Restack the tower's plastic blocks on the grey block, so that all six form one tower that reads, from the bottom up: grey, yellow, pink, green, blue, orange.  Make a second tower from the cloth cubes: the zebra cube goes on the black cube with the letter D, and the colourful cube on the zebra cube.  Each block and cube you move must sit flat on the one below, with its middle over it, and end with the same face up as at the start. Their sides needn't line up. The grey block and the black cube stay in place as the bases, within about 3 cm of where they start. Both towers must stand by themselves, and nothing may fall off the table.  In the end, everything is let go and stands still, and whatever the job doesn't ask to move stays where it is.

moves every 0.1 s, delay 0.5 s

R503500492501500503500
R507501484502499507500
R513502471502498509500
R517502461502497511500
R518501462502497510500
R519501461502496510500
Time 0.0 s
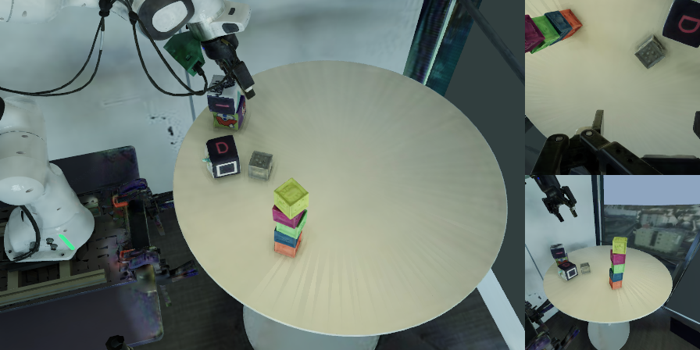C554 R490725470534594490454526585088e362638425

R519501461501496510500
R519501459501495510500
R514500470501496507500
R515501470502496507500
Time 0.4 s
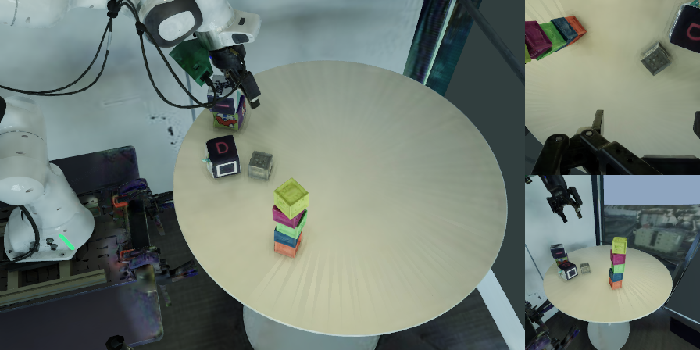C554 R493725460527596492451521585088e365637424

R515501468502496508500
R517501462502496509500
R514500470502497507500
R516500468502496507500
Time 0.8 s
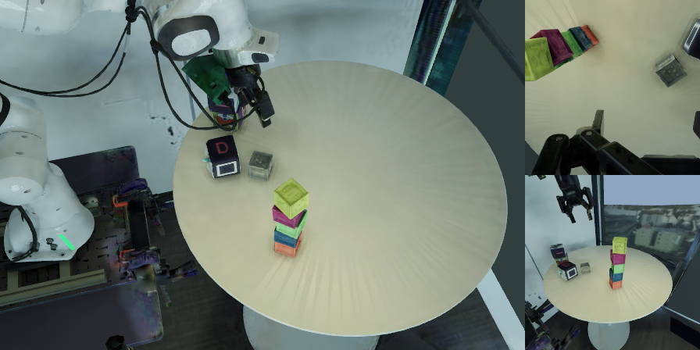C554 R499726448520598493447517583088e371637423

R517500467503496508500
R519500462503495509500
R516500470503496507500
R517501468502496507500
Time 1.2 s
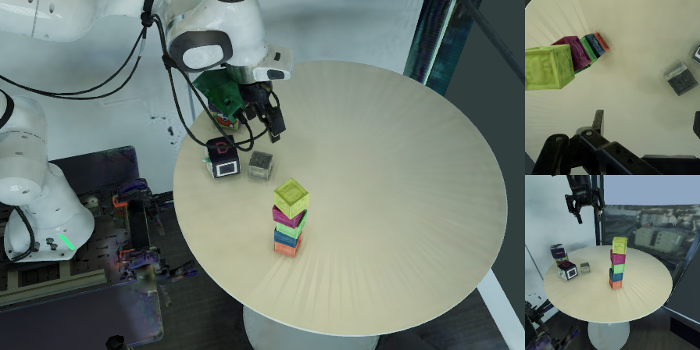C554 R503727438515599495444513582088e376637423

R516501470502496508500
R516501470503496508500
R516500471503497507500
R513500480503497505500
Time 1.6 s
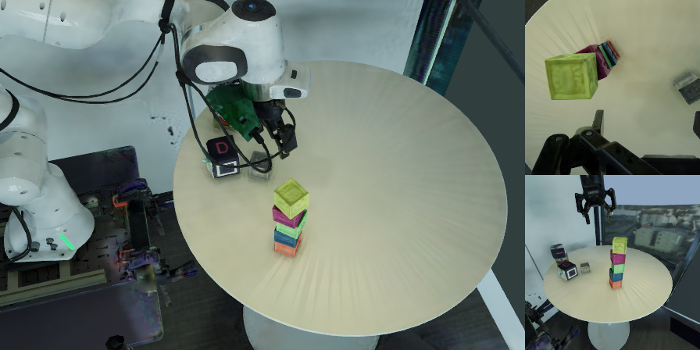C554 R507727428509600497441508581088e382637422

R511500484502497504500
R509500487502497503500
R507500488502497502500
R506500488502498502500
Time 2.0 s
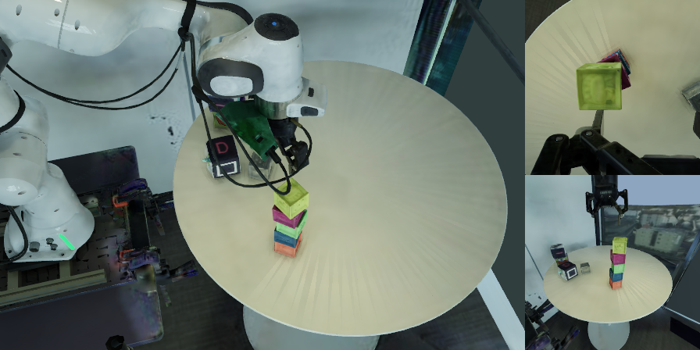C554 R511728418503600498439503579088e390638422

R505500489
R504499490
R504499491502498502500
R504499491502498502500
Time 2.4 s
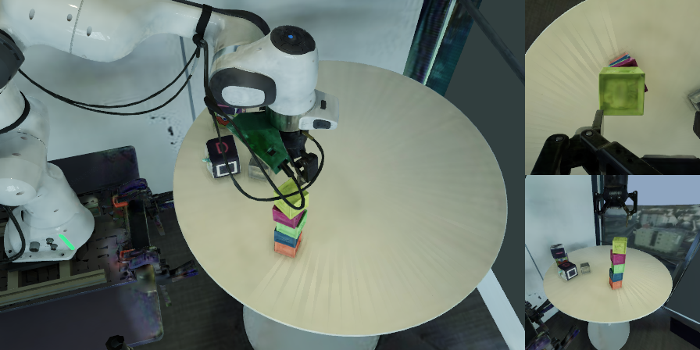C554 R514728414501600499437502578088e394639422

R503499492
R502499495
R501499497
hold
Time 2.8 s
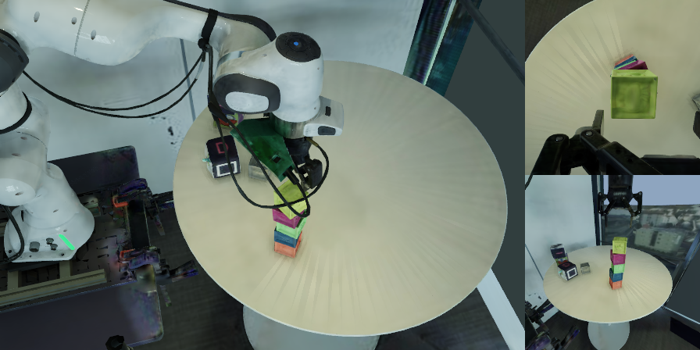C554 R515729411501600499437502578088e396640421

hold
hold
hold
hold
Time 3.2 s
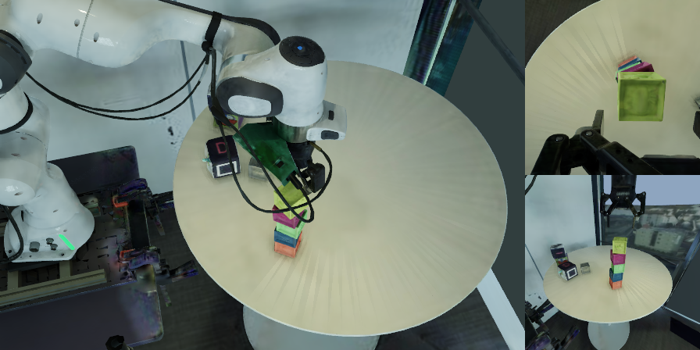C554 R516729409501600499437501577088e397640421

hold
hold
hold
hold
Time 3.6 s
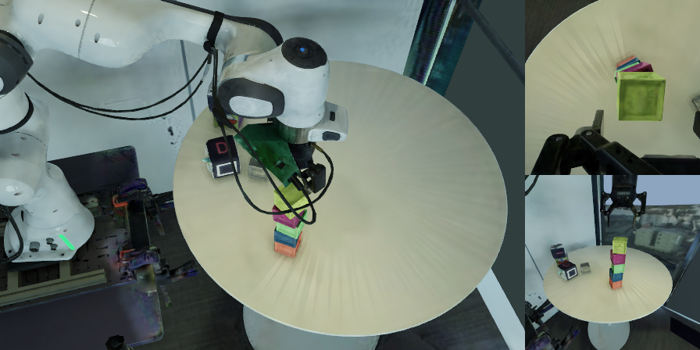C554 R516728409500600500436500577088e398640421

hold
R500509502
R499518503
R499531503
R500541502
R501542502
R501539502499499497500
R501529501500499497500
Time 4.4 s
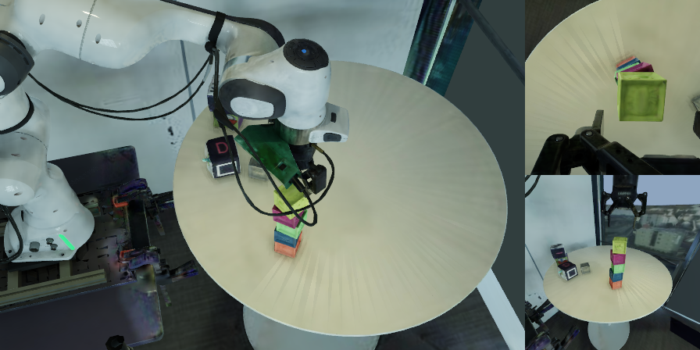C554 R516729409499600500436499577088e399641421

R501520502500499496500
R501511502500500496460
R501506501500500496460
R501503501500500496460
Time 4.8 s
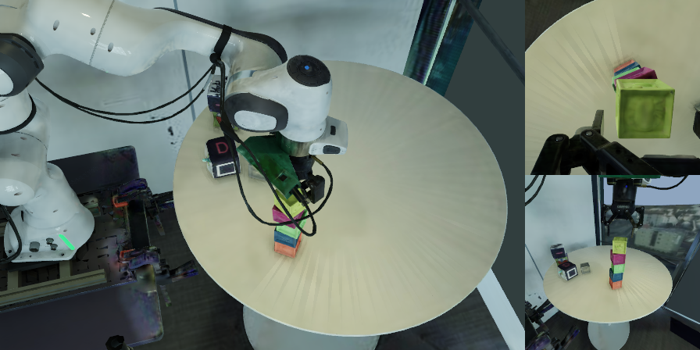C554 R515740409497600500436498577088e401642421

R501502501500500496460
R500502501500500497460
R500503501500500497460
R499503502500500497460
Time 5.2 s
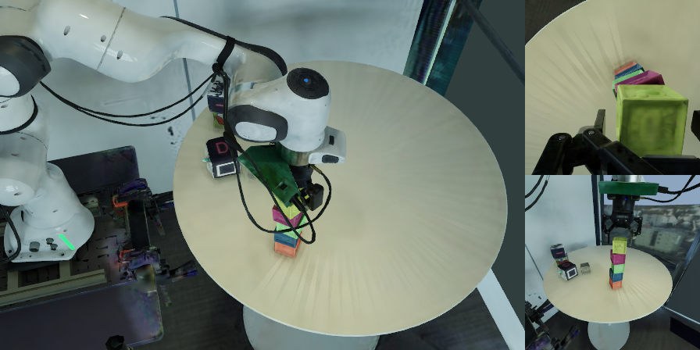C554 R515745409497600500436498576075e403642422

R498502502500500498460
R497502502500500499460
R498502502
R499502501
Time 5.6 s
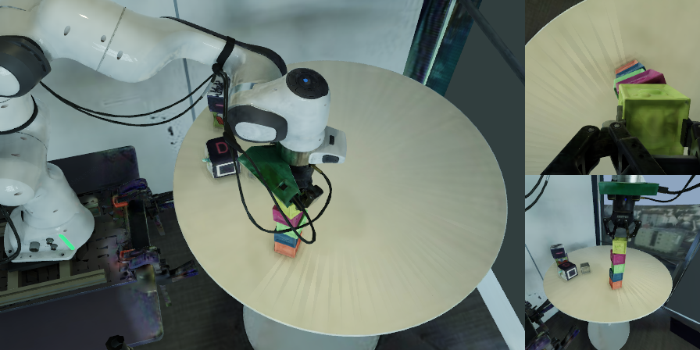C554 R516745409498600500436499576049e403642422

R499502501
hold
R499491501
R499482501
